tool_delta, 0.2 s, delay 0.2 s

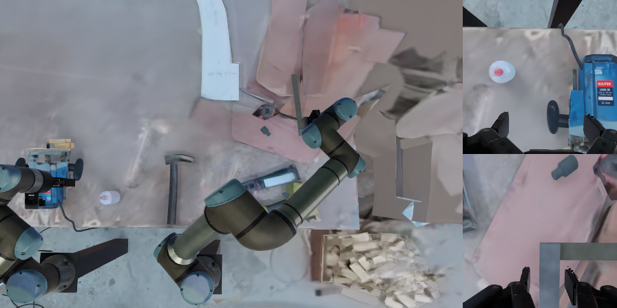R 331 1303 282, -14 99 -2, -9 1 100, 44. L -620 1150 56, 0 100 0, -100 0 0, 87. Camera 1397, 0 99 14, 100 0 0

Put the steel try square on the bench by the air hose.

R499500510500500500501 L500500500500500500501
